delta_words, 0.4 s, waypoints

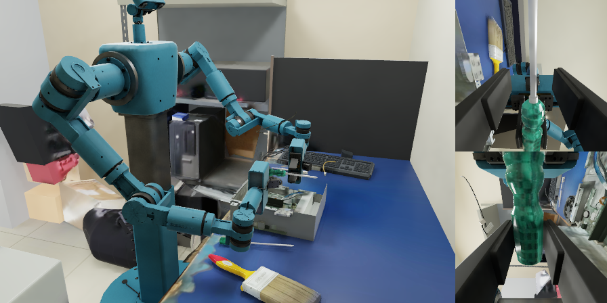R 128 476 1094, 29 -1 96, 1 100 1, 25. L 216 474 1082, -29 4 -96, -2 -100 -3, 40. Camera 671, 0 34 94, 100 0 0

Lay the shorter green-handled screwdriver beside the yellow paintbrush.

R left 25 up 89 near 87 tipnear 24 tipleft 7 close 25 L right 0 close 1
